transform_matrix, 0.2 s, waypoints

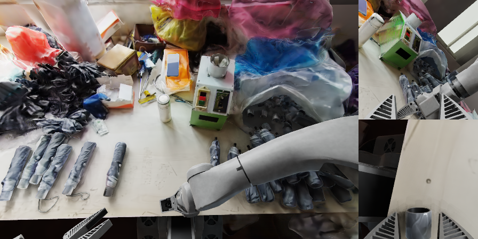R 264 -4 27, -2 10 -99, 98 21 0, 53. L 220 223 261, 62 -76 -21, -40 -53 75, 59. Camera 242 16 798, 48 -2 -88, -2 -100 1
right matrix: -0.208 0.978 -0.023 0.264 0.973 0.209 0.102 -0.004 0.105 -0.001 -0.994 0.027; gripper: 0.053
left matrix: 0.678 -0.399 0.617 0.220 0.381 -0.527 -0.759 0.223 0.628 0.750 -0.206 0.261; gripper: 0.059

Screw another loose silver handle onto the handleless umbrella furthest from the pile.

right matrix: -0.206 0.978 -0.023 0.265 0.973 0.208 0.102 -0.003 0.105 -0.001 -0.994 0.024; gripper: 0.011
left matrix: 0.678 -0.400 0.617 0.220 0.380 -0.527 -0.760 0.223 0.629 0.750 -0.205 0.261; gripper: 0.060
